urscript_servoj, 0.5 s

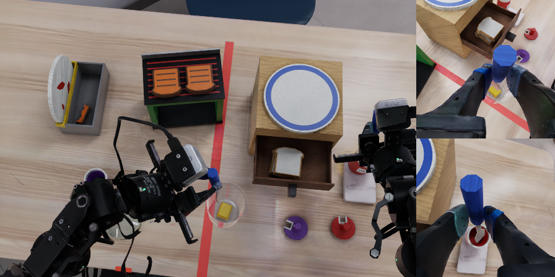R joints 0 41 -6 93 28 1 -35, 371 -264 186, 80 1 -61, 17 -96 20, 14. L joints 8 -28 20 122 -33 -26 45, 231 2 223, 42 -74 -52, -85 -52 6, 15. Camera 54 -10 899, 34 4 -94, 12 -99 0
servoj([0.0073, 0.7237, -0.1081, 1.6260, 0.4942, 0.0192, -0.6083]) # right
rq_move(216) # right
servoj([0.1421, -0.4954, 0.3451, 2.1343, -0.5683, -0.4571, 0.7922]) # left
rq_move(215) # left

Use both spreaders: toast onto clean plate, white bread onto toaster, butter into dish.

servoj([-0.2593, 0.8045, 0.0710, 1.9318, 0.5990, 0.0327, -0.6121]) # right
rq_move(255) # right
servoj([0.1276, -0.5246, 0.3681, 2.1292, -0.5764, -0.4344, 0.7779]) # left
rq_move(255) # left
